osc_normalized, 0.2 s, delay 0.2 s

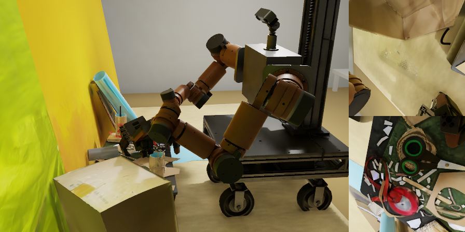R 583 -158 19, -9 -21 -97, -97 25 4, 59, tips -95 -71 151, -109 -130 148, -86 -152 151, -38 -90 42, -19 -109 35. L 447 224 184, -51 31 -80, 76 -27 -59, 151, tips -95 46 167, -181 205 114, -158 229 110, -37 91 42, -19 109 34. Camera 561 1713 911, -10 -93 -34, -99 10 0

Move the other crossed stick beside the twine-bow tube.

[0.016, -0.005, 0.000, 0.000, 0.000, 0.000, 0.21, 0.000, 0.000, 0.000, 0.000, 0.000, 0.000, 0.000, 0.000, 0.000, 0.000, 0.000, 0.000, 0.000, 0.000, 0.000, 0.000, 0.000, 0.000, 0.000, 0.000, 0.000, -0.99, 0.000, 0.000, 0.000, 0.000, 0.000, 0.000, 0.000, 0.000, 0.000, 0.000, 0.000, 0.000, 0.000, 0.000, 0.000]
